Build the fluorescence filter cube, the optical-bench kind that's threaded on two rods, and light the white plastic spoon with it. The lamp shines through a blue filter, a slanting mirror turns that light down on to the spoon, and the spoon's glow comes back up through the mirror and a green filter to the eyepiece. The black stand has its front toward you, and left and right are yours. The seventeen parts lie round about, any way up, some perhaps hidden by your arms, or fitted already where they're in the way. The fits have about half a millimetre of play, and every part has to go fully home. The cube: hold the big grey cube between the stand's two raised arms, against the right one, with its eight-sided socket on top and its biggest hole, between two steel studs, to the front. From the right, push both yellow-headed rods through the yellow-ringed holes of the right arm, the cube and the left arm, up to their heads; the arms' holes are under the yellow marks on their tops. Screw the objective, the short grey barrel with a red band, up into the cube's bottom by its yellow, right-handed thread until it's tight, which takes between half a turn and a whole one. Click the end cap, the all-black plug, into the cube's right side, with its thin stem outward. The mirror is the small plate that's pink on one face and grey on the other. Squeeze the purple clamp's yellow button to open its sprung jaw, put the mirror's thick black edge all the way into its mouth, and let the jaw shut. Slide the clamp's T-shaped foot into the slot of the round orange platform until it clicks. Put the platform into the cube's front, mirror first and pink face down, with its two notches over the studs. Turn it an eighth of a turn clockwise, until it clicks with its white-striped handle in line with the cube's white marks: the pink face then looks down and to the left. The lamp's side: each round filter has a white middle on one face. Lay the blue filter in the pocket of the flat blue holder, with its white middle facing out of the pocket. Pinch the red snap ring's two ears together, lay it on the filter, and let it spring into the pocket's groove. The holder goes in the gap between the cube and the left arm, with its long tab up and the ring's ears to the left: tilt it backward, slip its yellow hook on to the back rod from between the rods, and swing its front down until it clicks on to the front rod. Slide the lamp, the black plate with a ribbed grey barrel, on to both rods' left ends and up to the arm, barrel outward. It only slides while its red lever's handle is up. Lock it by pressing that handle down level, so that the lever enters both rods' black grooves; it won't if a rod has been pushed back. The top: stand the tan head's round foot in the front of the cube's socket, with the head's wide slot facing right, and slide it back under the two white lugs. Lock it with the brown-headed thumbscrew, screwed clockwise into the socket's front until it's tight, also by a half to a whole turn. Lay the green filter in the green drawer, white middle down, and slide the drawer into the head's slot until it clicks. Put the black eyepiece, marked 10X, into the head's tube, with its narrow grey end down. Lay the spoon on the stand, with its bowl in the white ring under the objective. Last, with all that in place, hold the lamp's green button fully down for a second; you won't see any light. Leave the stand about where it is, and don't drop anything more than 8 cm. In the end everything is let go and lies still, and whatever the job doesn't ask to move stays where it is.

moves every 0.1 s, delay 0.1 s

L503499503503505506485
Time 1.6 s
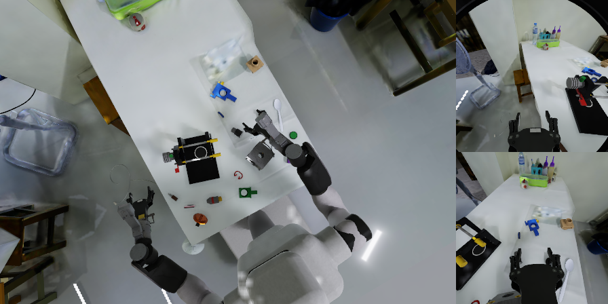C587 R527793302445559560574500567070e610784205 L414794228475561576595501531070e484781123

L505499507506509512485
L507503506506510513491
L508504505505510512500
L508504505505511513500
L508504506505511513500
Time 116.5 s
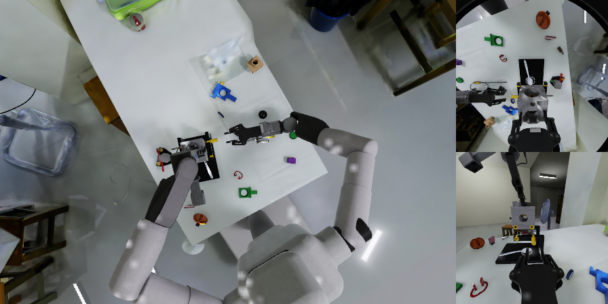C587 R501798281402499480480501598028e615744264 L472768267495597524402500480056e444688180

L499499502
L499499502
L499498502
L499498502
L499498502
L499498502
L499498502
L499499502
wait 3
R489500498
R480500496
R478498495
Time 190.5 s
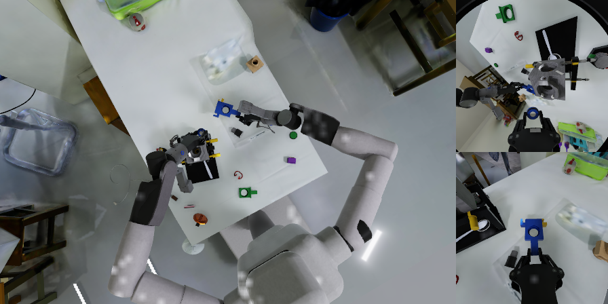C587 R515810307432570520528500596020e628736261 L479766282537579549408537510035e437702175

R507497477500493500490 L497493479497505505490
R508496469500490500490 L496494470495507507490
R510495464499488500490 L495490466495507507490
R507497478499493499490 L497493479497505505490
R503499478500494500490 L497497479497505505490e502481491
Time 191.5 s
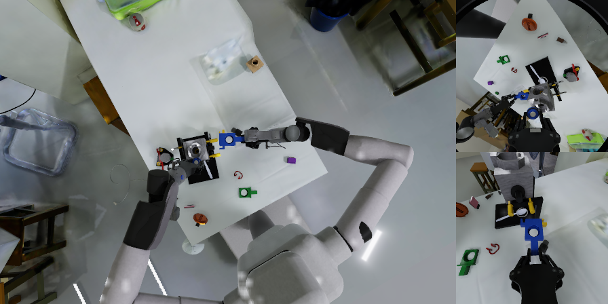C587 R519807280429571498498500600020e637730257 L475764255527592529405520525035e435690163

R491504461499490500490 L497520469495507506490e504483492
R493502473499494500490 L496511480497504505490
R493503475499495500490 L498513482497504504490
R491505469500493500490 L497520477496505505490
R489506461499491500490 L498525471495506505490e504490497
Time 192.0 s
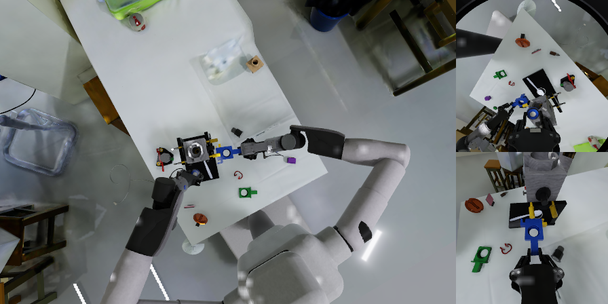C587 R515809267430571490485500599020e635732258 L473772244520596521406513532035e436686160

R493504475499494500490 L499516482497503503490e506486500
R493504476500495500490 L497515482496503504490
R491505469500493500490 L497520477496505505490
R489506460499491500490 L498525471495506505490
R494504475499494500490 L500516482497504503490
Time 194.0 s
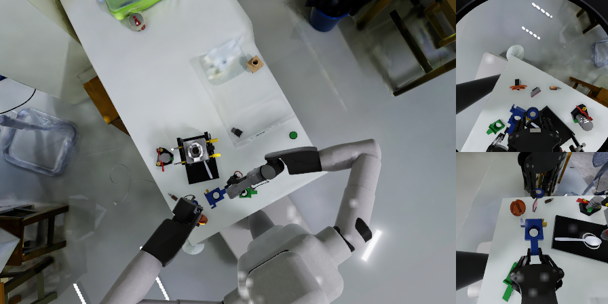C587 R503816227438571467453500588020e621745261 L469800213500600501414500551035e435688160

R500500496 L502501498
hold
hold
hold
hold
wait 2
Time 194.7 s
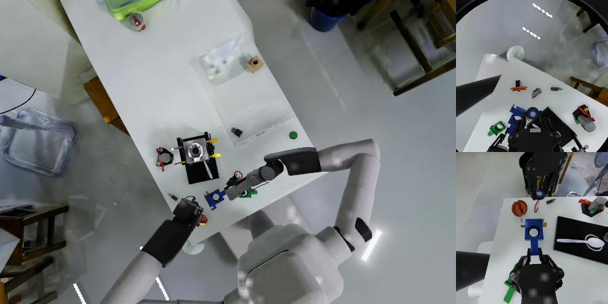C587 R503816226438571466453501588020e620745261 L469800212500600500415500552035e434689159

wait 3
R500507500
R500513500
R500515499
R500512499500499500490
R500510499
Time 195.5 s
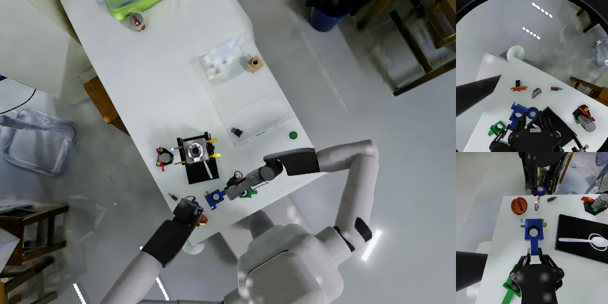C587 R503820225438571466452501588020e619747261 L469800212500600500415500552035e434689159

R501510500
R501507499
R501507500
R500508500
R500507500
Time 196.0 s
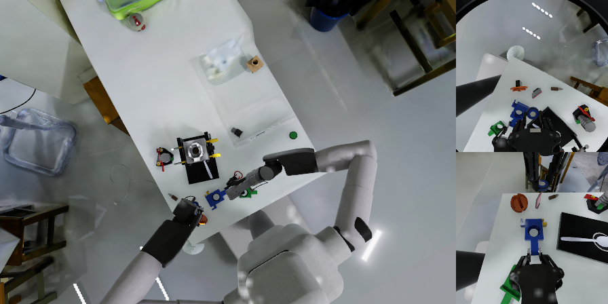C587 R503823225438571465452500588020e619748260 L469800212500600500415500552035e434689159

R500504500
hold
hold
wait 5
R500500500501500500514
R500500500500500500514
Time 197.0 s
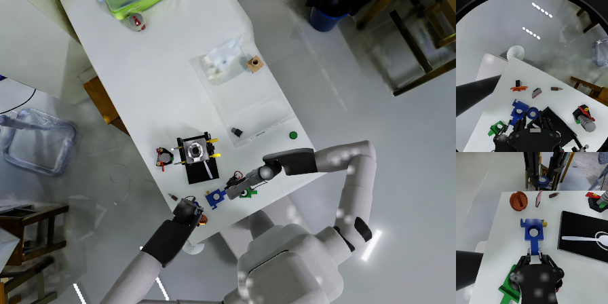C587 R503825225438571466452500588020e618748260 L469800212500600500415500552035e434689159

R500499499500500499512
hold
hold
hold
hold
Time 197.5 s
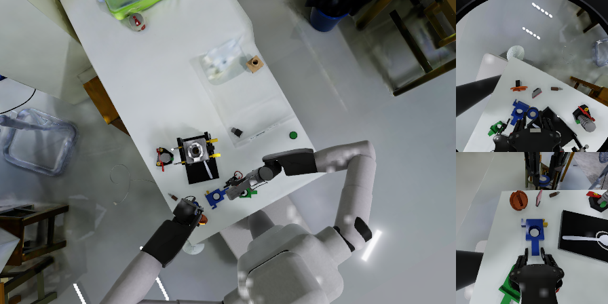C587 R503825225439571466452500588033e619748260 L469800212500600500415500552035e434689159

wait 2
R509489505
R518478511
R523474516501499500500
R514484512
R509481513503496497500 L510508503500503501490
R510474514504491494500 L521515507500507501490
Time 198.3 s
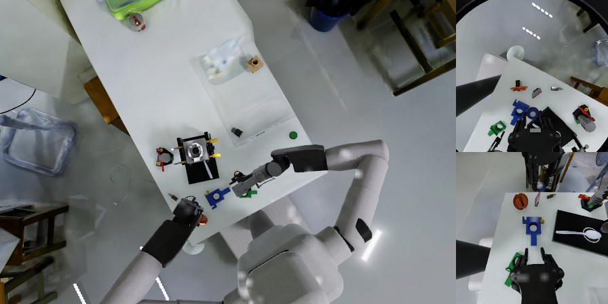C587 R510816229441572465450501586033e625741261 L470801213500600501415500553035e435689160

R507469520505491496500 L526517506499508500490
R507481522506490495500 L526518506499508499490
R508492521506490494500 L525518506499509500490
R505497519506492495500 L522517506499508500490
R503499511503495497500 L514510504500504500490
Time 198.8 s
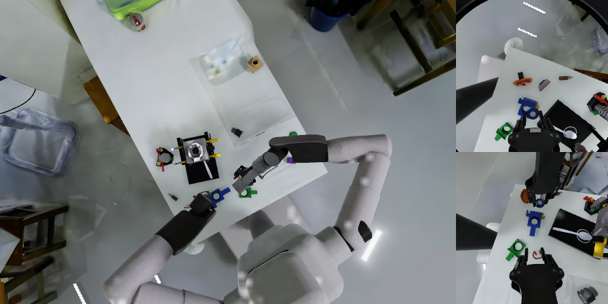C587 R515807237455581462435500576033e623734264 L482809216500600500423500564035e438693173

R503504508502496498505 L511508503500503500490
R505510508502495497505 L511508503500504500490
R505510508502495497500 L511508503499504500490
R503508507502496498500 L509507502499503500490
R503507505502497498500 L508506502
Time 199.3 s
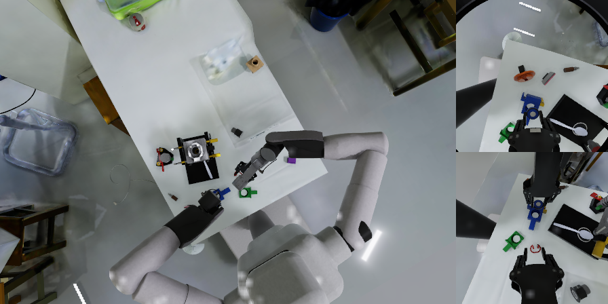C587 R517810241462584462429500570037e620733266 L487813218500600500428500569035e441696180

R503506504501498498500 L507505502500502500490
R503505504501498498500 L506504502
R503505505501498498500 L505504502500502500490
R503505504501497498500 L506505502500502500490
R502505503 L504504501
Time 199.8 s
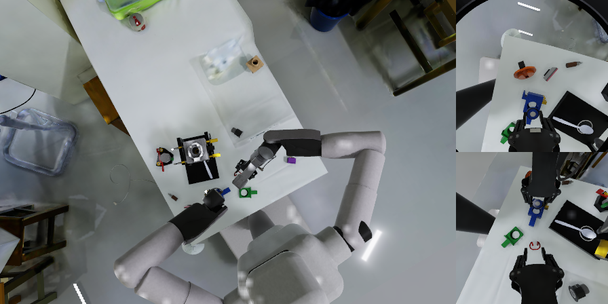C587 R518812243466586462426500567037e618733267 L490815219500600500430500571035e443697183

R501503501 L502502500
hold
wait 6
L500503500
L499506500
L499507500
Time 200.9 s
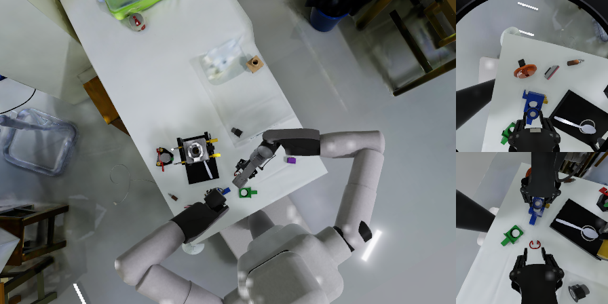C587 R518813244467587462425501566037e617733267 L491816219500600500430500572035e443699184

L498508500501500500490
L498508500
L498508498
L498508499
L498507499
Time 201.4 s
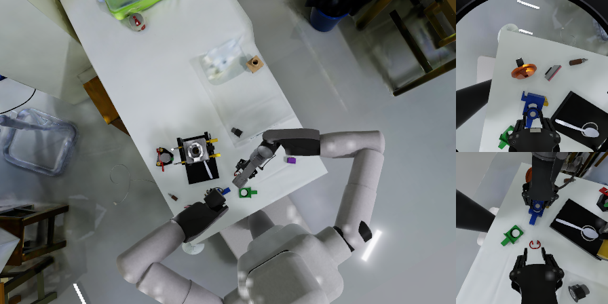C587 R518813244467587462425501566037e617733267 L491819220501600501430500572035e443701185

L499507499
L499507499e497510498
L499506499e496510497
L500500500
L500500500
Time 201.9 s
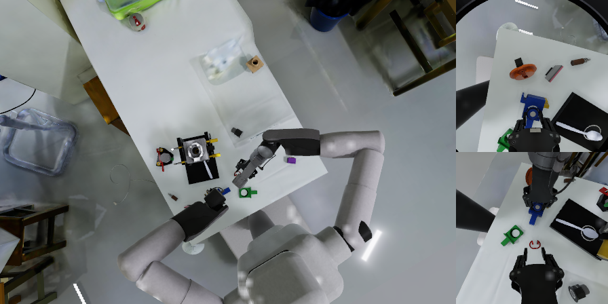C587 R518813244467587462425501566037e617733267 L491822220501600501431500572035e442704185

hold
hold
L499502499
L498503499
L500500500
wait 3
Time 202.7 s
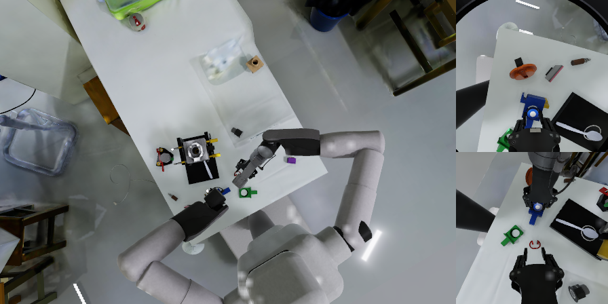C587 R518813244467587462425501566037e617733267 L491822220501600501430500572035e442704185

L498500499
L497500499
L498501499
L499501500
L500501500
L501501500
hold
L501501499
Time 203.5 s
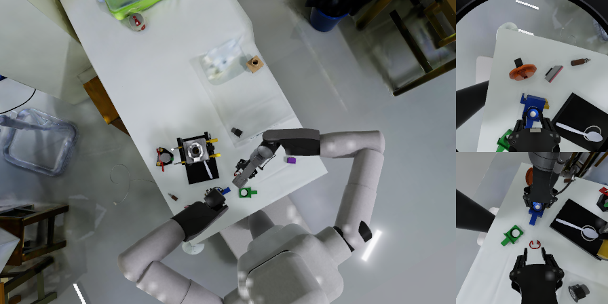C587 R518813244467587462425501566037e617733267 L491822220500600501431499572035e442704185

L500501499
L500501498
L499501498
L499501498
L499501499
L499502500
